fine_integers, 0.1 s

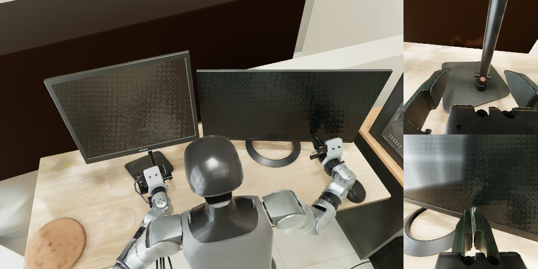R 289 -390 105, 99 12 -4, 12 -99 -1, 0. L 312 191 69, 97 17 -19, 17 -98 0, 82. Camera -247 53 927, 62 -6 -78, -17 -98 -7
28889,-39025,10476,-22008,-1261,-21098,0,31180,19075,6872,-23321,-2020,-19204,8180

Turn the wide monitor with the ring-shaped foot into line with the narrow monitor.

30005,-39119,10456,-22384,-797,-21343,0,31166,19083,6860,-23326,-2015,-19194,8165
